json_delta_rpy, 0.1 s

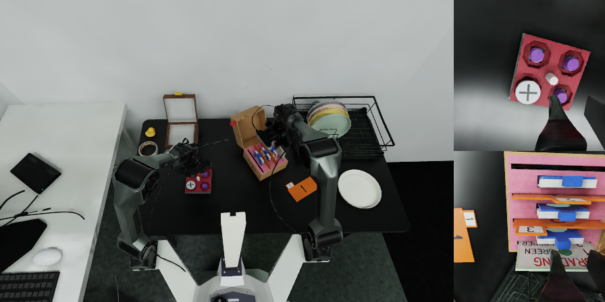R 419 -214 136, 2 1 -100, 89 46 2, 29. L 308 125 107, 11 -8 -99, 18 -98 10, 30. Camera -167 10 1078, 51 -2 -86, -5 -100 -1

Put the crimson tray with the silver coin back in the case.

{"right": {"grip": 0.30}, "left": {"position": {"x": 0.0, "y": 1.2, "z": -4.5}, "rotation": {"roll": 1.0, "pitch": -0.4, "yaw": -1.7}, "grip": 0.29}}
